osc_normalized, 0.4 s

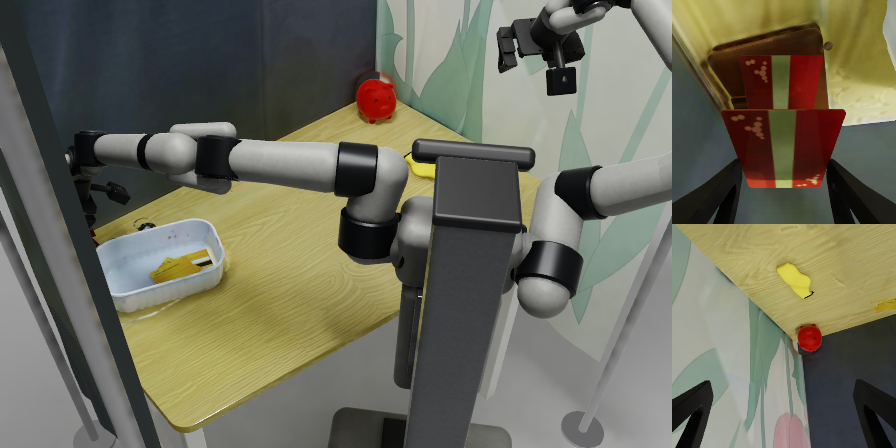R 309 -92 440, 47 17 -87, -34 94 1, 89. L 139 773 81, -22 28 -94, -77 -64 -1, 53. Base. Camera -797 81 1031, 73 11 -67, 15 -99 0

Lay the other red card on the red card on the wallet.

[0.000, 0.000, 0.000, 0.000, 0.000, 0.000, -0.98, -0.025, 0.027, -0.233, -0.012, 0.013, -0.030, 0.11, 0.000, 0.000, 0.000]
